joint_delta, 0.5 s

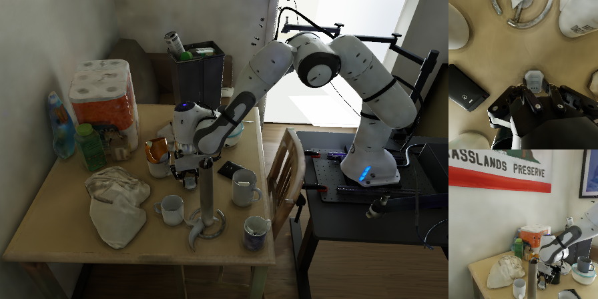R joints 6 48 -1 -94 9 141 71, 672 72 16, -2 8 -100, 96 28 1, 46. Camera 529 982 1000, 1 -75 -66, -100 -3 2

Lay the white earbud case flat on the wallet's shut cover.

R500504500507500492501459
